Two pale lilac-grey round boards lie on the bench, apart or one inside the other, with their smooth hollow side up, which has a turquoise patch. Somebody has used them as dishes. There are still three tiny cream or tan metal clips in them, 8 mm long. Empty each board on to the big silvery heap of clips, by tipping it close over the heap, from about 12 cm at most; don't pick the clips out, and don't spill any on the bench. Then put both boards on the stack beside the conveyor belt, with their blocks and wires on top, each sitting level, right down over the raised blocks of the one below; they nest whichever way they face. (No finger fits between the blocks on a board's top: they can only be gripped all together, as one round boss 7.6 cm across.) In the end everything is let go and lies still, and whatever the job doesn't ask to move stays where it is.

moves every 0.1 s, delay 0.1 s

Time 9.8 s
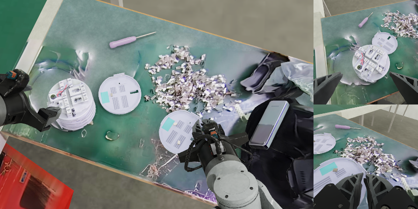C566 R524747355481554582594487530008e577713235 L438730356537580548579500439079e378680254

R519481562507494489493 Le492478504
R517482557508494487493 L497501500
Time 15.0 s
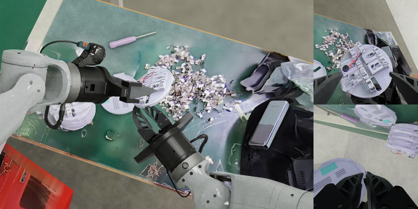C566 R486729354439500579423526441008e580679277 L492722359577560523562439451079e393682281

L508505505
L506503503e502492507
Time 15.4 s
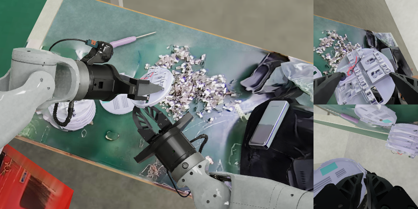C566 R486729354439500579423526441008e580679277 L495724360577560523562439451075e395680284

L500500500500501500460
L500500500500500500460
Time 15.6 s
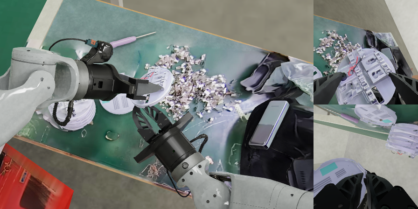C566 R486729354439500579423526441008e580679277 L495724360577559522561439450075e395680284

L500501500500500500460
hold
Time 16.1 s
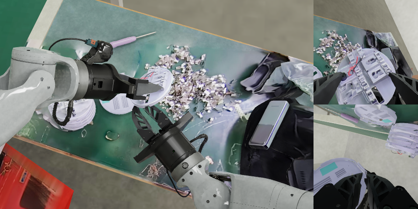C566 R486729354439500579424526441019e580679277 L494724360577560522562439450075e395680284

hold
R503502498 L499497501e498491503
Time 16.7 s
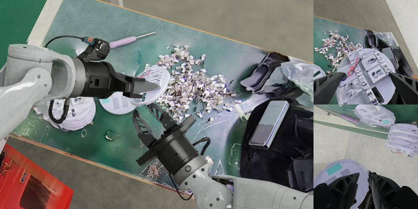C566 R488730351439500580422522441021e582680276 L490722361575562523564442449075e392675284

R506502497483504521500 L459504504511500516490
R502497502480505528500 L452510503513499519490
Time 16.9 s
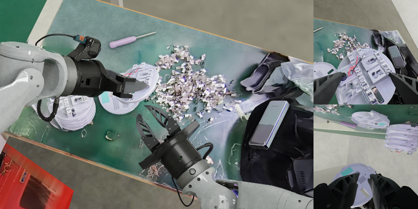C566 R490731351441502581420508441021e583680274 L484723362569567527568451446075e390673282

R501497505476506532500 L450514501514500521490
R501497507476507533500 L450515500514500520490
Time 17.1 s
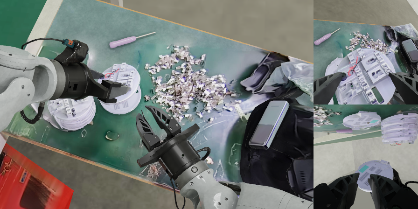C566 R490731352445505583419473448021e584682272 L471727363555575536576472442075e385670278

R500498506477508533500 L452515500513500519490
R500502506477511534500e499526481 L458517499510500515490
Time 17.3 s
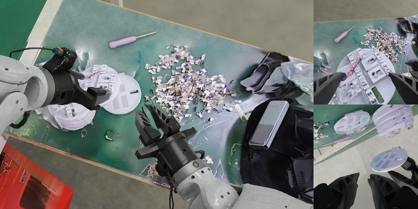C566 R490731353448508585426445460021e584685270 L460729363544579544579489440075e382668274

R500504506477513534500e496530479 L466518498506501510490
R501508504476513534500 L475518498502500505490
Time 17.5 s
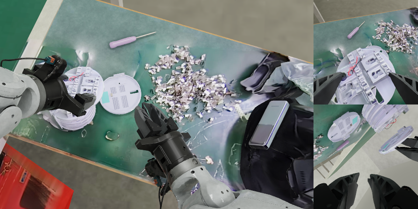C566 R491731355453510587435428474021e584689267 L455732363539579547579497439075e380667271

R499507504477513534500 L483516499
R499506505477513534500 L489514500
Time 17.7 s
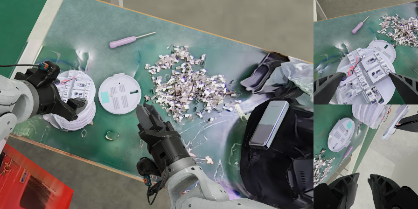C566 R491734356460518590459409500021e582696263 L450736362537580548579500439075e379667269

R498506506477513534500 L493513500
R499505506477513534500 L497512500
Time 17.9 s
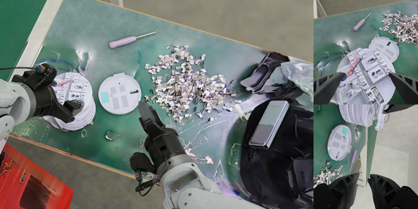C566 R491736357463526589483404520021e580700260 L448738363537580548580500440075e379667269

R499505506477513534500 L499510500
R500506506478515534500 L500507499
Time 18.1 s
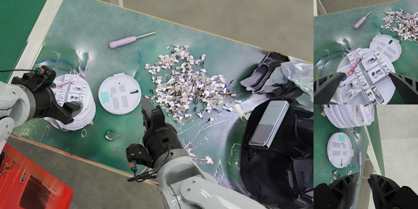C566 R491737358464531588502406534021e578703258 L448740363536580548580500440075e379668269

R500508506479517534500 L500505499
R501513506480520533500 L500502500
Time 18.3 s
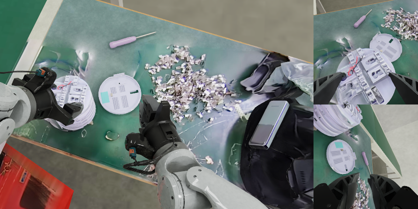C566 R490739359466539585535421550021e572709254 L448741362536580548580500440075e379668269

R502516506481522533500 L501501500
R501518504481523533500
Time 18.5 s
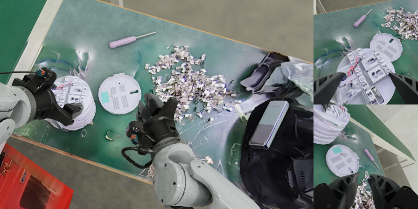C566 R491741361469544584560440553021e565714250 L448741363536580548580500440075e379668269

R502519503481523532500
R501517503482522530500
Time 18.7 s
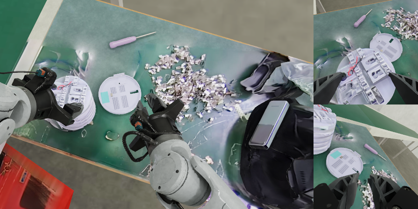C566 R491745361472550582579464549021e556718246 L448741363536580548580500440075e380668269

R501517504483521529500
R500512503488515521500
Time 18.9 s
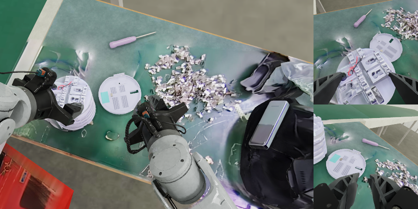C566 R491748362474555579591487539021e547721244 L448741363536580548580500440075e380668269

R501509501492509513500
R501504500497504506500
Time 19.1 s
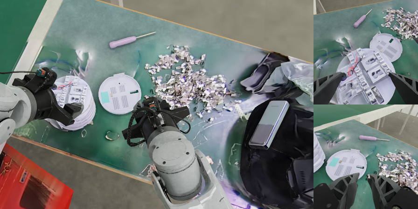C566 R491750362474557578594498533021e542721242 L448742363536580548580500440075e380668269

hold
hold
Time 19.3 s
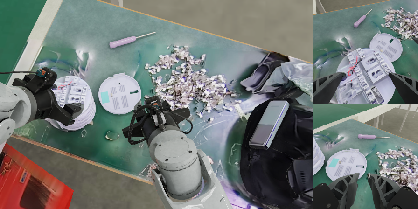C566 R491751362474557577595500532021e541722242 L448742363536580548580500440075e380668269

hold
hold
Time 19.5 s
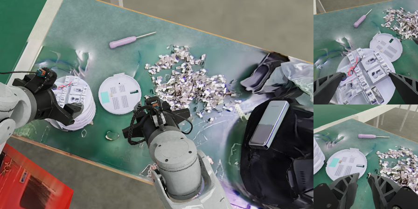C566 R491751362474557578595500532021e541722242 L448742363536580548580500440075e380668269

R498501506 L500500500500500500514
R496502511
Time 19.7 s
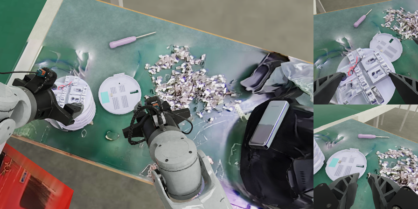C566 R491751363474557578595500532021e541721243 L448742363536580548580500440075e380668269

R493504522 L499498498
R491506530 L497496498
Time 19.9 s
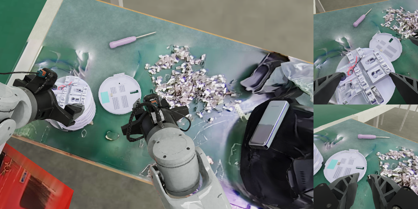C566 R489752367474557578595500532021e539720246 L448742362537580547579500439077e379668269

R492508529 L493491495
R493509526 L491487492
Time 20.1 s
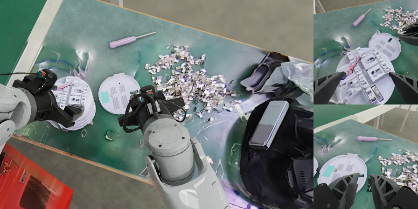C566 R487754373474557578595500532021e537718251 L447741361537580547580499439077e379667268

R495511517 L489478490
R497511511 L489472490
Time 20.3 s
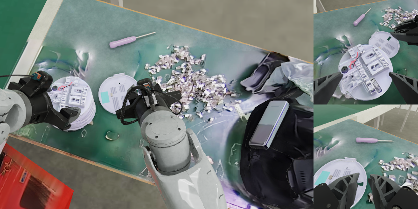C566 R486756376474557578595500532021e536717254 L446738358537580547580499439077e377665265

R498510506499500500495 L489468491
R499506503499500500495 L489468490
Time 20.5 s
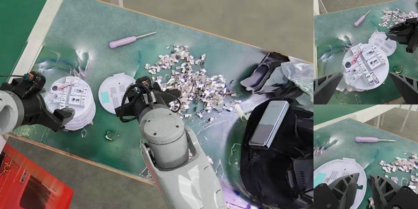C566 R486759378474558577595500532019e535716256 L444732356536580547580499440077e375662262

R499501502500500500495 L492475494
R499500501501500500495 L494482497
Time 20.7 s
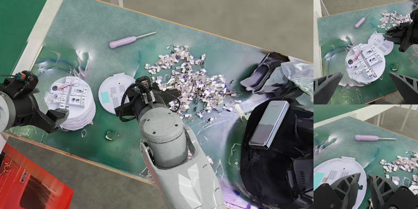C566 R486759378474558577595500532016e535716256 L442727354536580547580499440077e374660259

R499499501501500500495 L497490498
R500501500500500500495 L498494501
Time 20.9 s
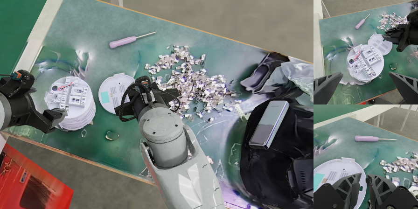C566 R486759378474557578595500532012e535716256 L441726353537580547580499439077e373659258

R500501499499500500495 L499497501
R499500499500500500495 L499497502
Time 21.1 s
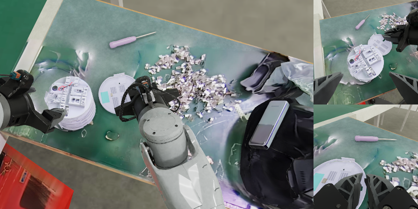C566 R486759378474557578595500532008e535716256 L441726353537580547580499439077e373659258

R500500500500500500495 L499497502
R500500500500500500495 L499497502
